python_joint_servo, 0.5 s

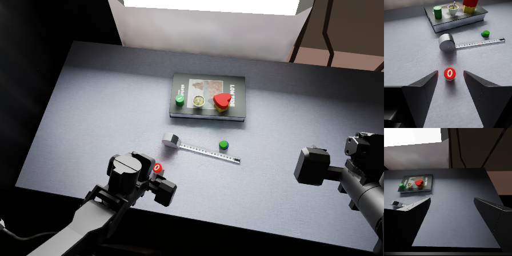R joints 0 70 73 -44 0 0, 354 -249 283, 75 0 -66, 0 -100 -1, 86. L joints -18 80 29 6 0 0, 326 144 57, 67 -22 -71, -31 -95 0, 49. Camera 149 6 745, 42 7 -90, 16 -99 0
right.servo_j([0.002, 1.229, 1.275, -0.763, -0.001, 0.005])
right.gripper.move(0.086)
left.servo_j([-0.312, 1.390, 0.500, 0.104, 0.002, 0.000])
left.gripper.move(0.049)

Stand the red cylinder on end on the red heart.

left.servo_j([-0.309, 1.456, 0.500, 0.168, 0.000, 0.000])
left.gripper.move(0.048)
